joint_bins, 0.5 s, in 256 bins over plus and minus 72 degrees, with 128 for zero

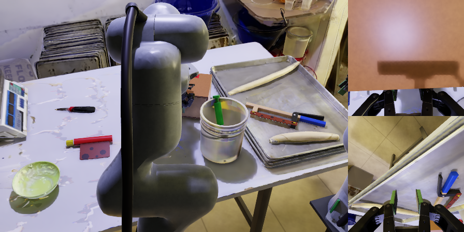R joints 3 13 -42 -133 49 133 56, 447 -564 124, 27 31 -91, -76 65 0, 40. L joints -15 29 -5 -121 1 164 8, 599 75 61, 23 -13 -96, -46 -89 1, 44. Camera -482 407 966, 74 -22 -64, -29 -96 -1

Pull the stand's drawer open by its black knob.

128 128 128 128 128 128 128 118 129 128 127 128 129 128 128 1
